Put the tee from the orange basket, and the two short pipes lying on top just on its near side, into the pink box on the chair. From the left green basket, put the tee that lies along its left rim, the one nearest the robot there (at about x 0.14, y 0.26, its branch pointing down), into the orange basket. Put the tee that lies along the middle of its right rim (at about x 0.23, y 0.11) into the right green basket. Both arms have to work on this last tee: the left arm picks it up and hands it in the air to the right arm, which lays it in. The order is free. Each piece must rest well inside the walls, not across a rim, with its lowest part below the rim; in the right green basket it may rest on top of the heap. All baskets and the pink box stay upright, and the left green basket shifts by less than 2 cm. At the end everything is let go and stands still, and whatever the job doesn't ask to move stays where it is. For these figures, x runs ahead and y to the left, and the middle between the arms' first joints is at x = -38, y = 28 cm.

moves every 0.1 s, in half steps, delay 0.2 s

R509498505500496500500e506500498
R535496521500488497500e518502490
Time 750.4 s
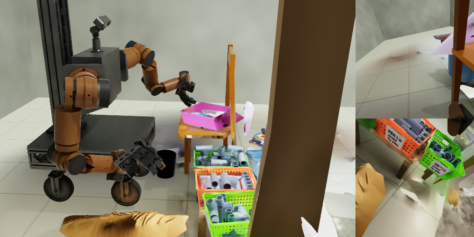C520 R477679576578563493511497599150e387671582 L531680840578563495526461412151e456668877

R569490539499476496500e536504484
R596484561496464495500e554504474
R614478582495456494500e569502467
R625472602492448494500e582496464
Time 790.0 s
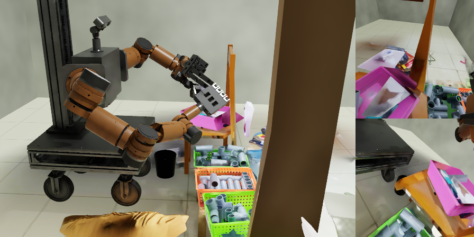C520 R535633696469547583405485474028e465638572 L535619704566575491550447431033e501631832

hold
hold
hold
hold
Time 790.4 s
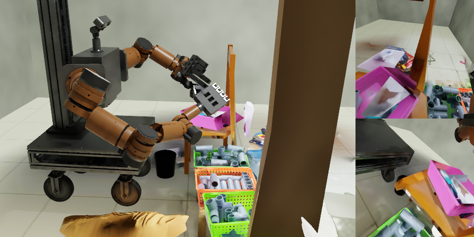C520 R535633696469547583405485473028e465638572 L534619704565575491550448431028e500632832

R500500500500500500532
R500500500500500500532
R500500500500500500508
hold
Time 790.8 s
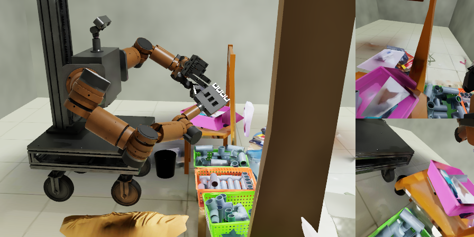C520 R535633696469547583405485473059e465639572 L534619704565575490550447431028e500632832

hold
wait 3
R501496494 L500496500
R503492487 L501494502
R504492486 L500494503
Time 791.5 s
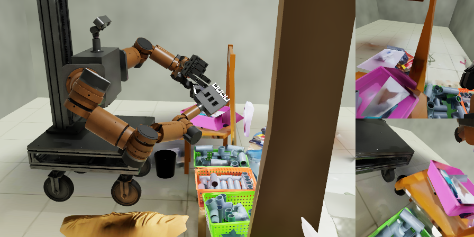C520 R535633696469547583405484473059e465638571 L534619704565575490550448431028e500632832

R504494489 L500496503
R502494490 L501496502
R504494492 L501496502
R502496493e494508499 L501496502
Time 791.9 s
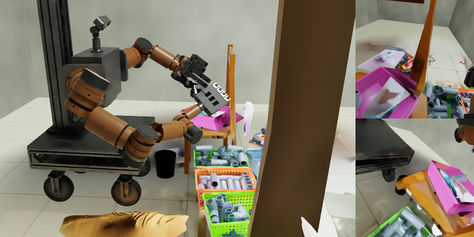C520 R536631693469547583405484473059e465638570 L534618704565575490550448431028e501631832

R501496494e493510498 L501496502
R502496493 L498496501
R502496493
R502496496 L501498502e496508495
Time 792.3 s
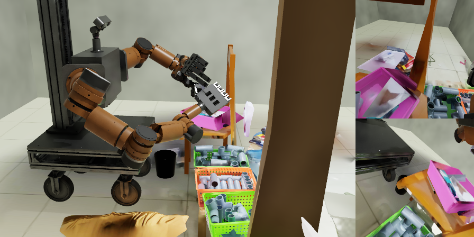C520 R536630692469547583405484473059e464638569 L534618705565575490550448431028e501631832

R502496496 Le496508495
R502496496 L500498500
R502498496
R502498496 L501498502
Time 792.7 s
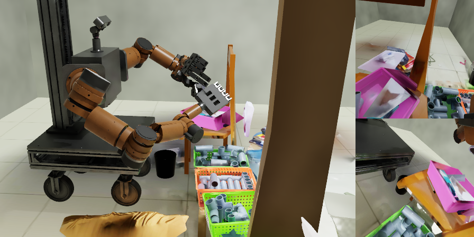C520 R537630691469547583405484474059e464637568 L534617705565575490550447431028e501631832

R502498496
R500498497e494508499 L501498502
R500498497e494510499 L500496503
R502496496
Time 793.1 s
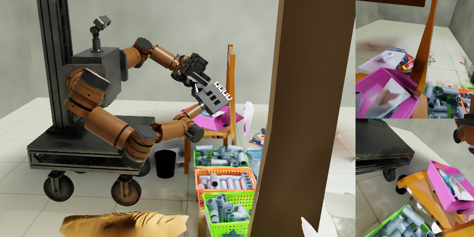C520 R537629690469547583405485473059e464637567 L534617705565575490550447431028e501631832

R502496496
R501498494
R501498494 L500498500
L500496500
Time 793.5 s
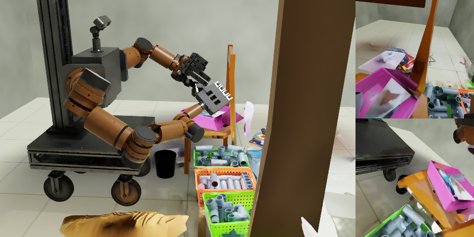C520 R537629689469547583405484473059e464638567 L534617705565575490550447431028e501631832

hold
hold
hold
hold
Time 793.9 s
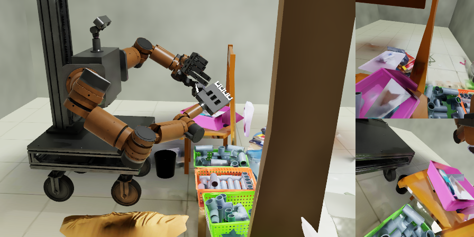C520 R537629689469547583405484474059e463638566 L534616705565575490550447431028e501631832

R502504499e502498499
R505520493493502498500e499498496
R509544485486508496500e495500491
R512564477482510494500e491502486
R515582467476512493500e490502485
R517594458472516492500e488502482
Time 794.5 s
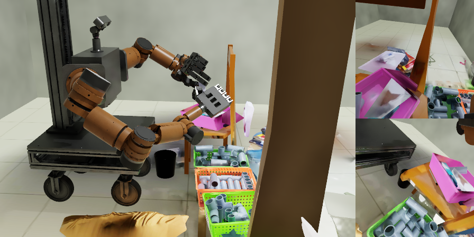C520 R539638686475556579403486479059e462638565 L534616705565575490550447431028e501631832

R518606449470516491500e486504480
R519616438465518492500e484504480
R517622426464520494500e484502477
R511622416462518495500e484500477
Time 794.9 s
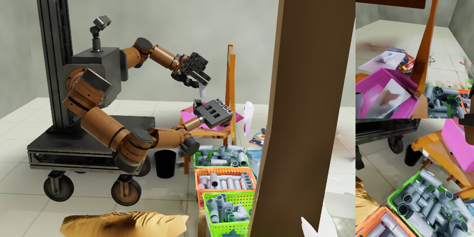C520 R544661674490575565401490496059e459638560 L534616705565575490550447431028e501631832

R508620408459518495500e481502477
R505614402459518495500e482502478
R500606402461516496500e484500480
R497592404465514498500e485500481
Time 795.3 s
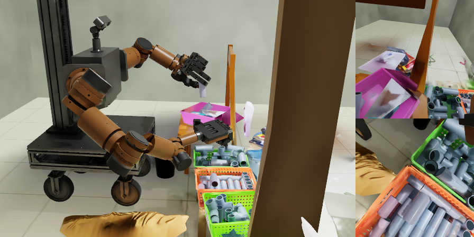C520 R546687654502592539401497513059e456638556 L534616705565575490550447431028e501631832

R493578413467512498500e487500485
R492562427473510499500e490500488
R492544447482508500500e492500491
R495526468489504499500e496500495
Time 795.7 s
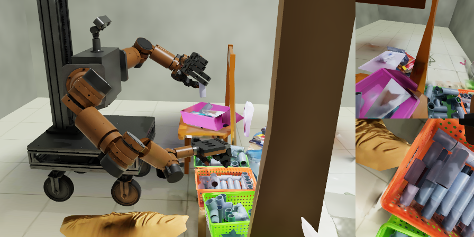C520 R545705635507599514403504522059e453638553 L534616705565575490550447431028e501631832

R497510490e497500497
hold
hold
hold
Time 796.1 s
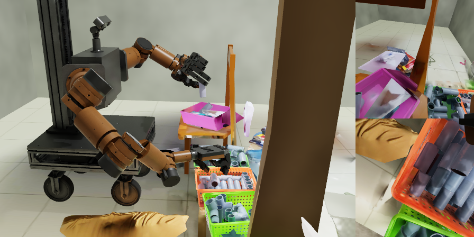C520 R545708631508599509403505524059e452638552 L534616705565575490550447431028e501631832

hold
L500504503e500502500
L501512507504500502500e499504498
L501522514511498504500e498504494
L506530523517494504500e496506493
L515538534519490505500e495508491
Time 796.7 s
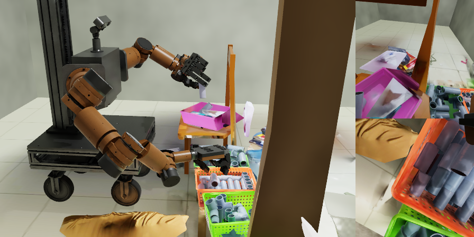C520 R545708631508599509403505524059e452638552 L534619707564577494552451429028e501632832

L525544547522484508500e494512492
L536550563523476512500e495512491
L546552581523470515500e494514492
L551552597524462519500e494514492
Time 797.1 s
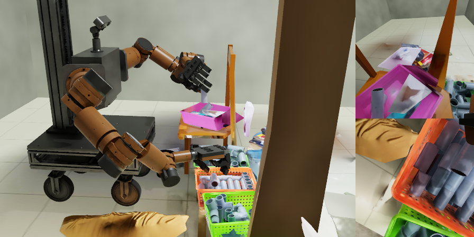C520 R545708631508599509403505524059e452638552 L540629718557580516564468430028e500634830

L550550609521454522500e494512489
L545546618516450523500e494514492
L536544623512446527500e493514495
L525538619507444528500e495512494
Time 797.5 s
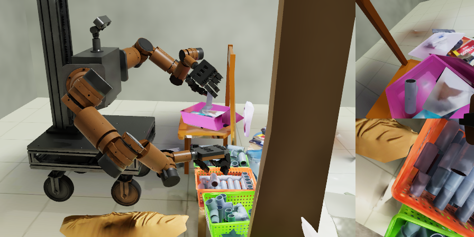C520 R545708631508599509403505524059e452638552 L550641743532583545588492454028e498637828

L513534611503446526500e493510495
L503528596501452523500e495510497
L497522575500458518500e496508498
L495516553499468511500e496506498
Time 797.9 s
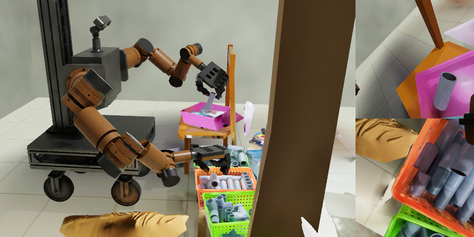C520 R545708631508599509403505524059e452638552 L554649767492584553599513494028e497639827

L496508529499484506500e497506500
L498502510e500502500
hold
hold
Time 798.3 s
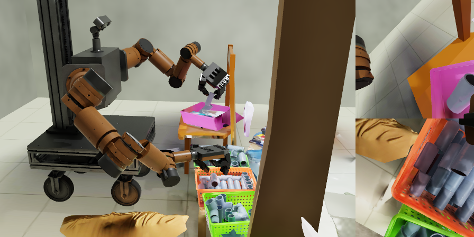C520 R545708631508599509403505524059e452638552 L553651775480584550598519509028e496640827

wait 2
L500512500502498499500
L499524498
L499528498503498500500e474528478
L500528500504496499500e469532471
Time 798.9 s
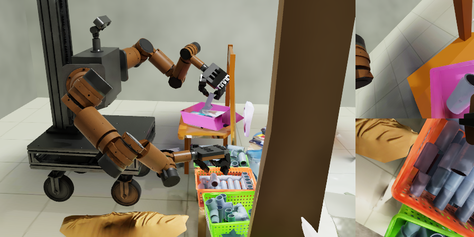C520 R545708631508599509403505524059e452638552 L553654775480584551598518510028e495642826

L496520495
L497520497502498499500
L499526498
L497528500503498497500e472526484
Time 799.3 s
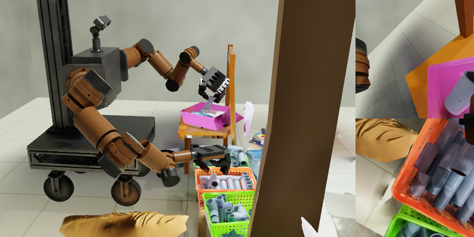C520 R545708631508599509403505524059e452638552 L553659775479583552598517513028e490647823

L498526501e468526477
L497528497501498502500
L499528498503496500500
L499520498
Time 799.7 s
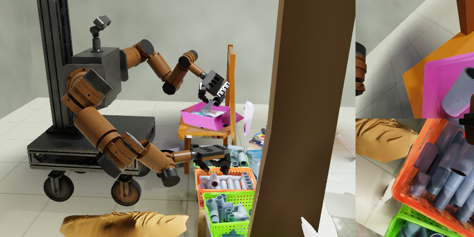C520 R545708631508599509403505524059e452638552 L553665775479582553598515515028e486651821

L499520498e478518489
L500526500502498499500e471522487
L496528498
L497516500
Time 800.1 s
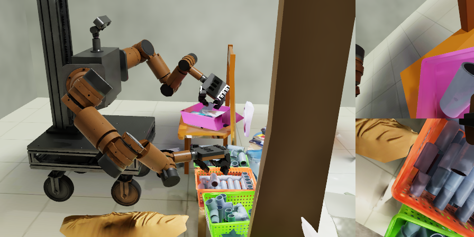C520 R545708631508599509403505524059e452638552 L553670774479582554598514516028e482654820

L500506500
hold
L500500500500500500529
L500500500500500500529
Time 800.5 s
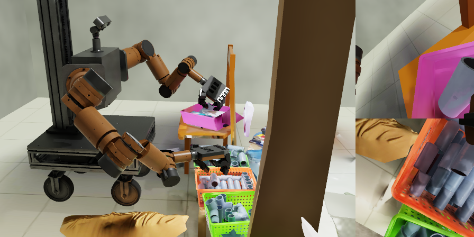C520 R545708631508599509403505524059e452638552 L553672774479582554598514517028e480655820

L500500500500500500508
hold
hold
hold
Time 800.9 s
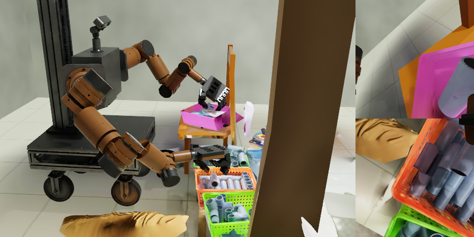C520 R545708631508599509403505524059e452638552 L553672774479582554598514517057e481655820

L500488500
L500476500
L500478500e499494483
L500478500e498494481
L499474498
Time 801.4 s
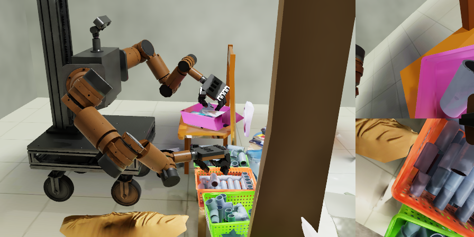C520 R545708631508599509403505524059e452638552 L553668775479581554598514517057e482654818

L502472499
L502480499
L500480500
L500474500
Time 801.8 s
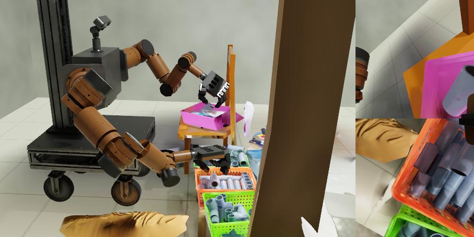C520 R545708631508599509403505524059e452638552 L552663774479582554598514517057e483651816

L502478499
L500490500
hold
hold
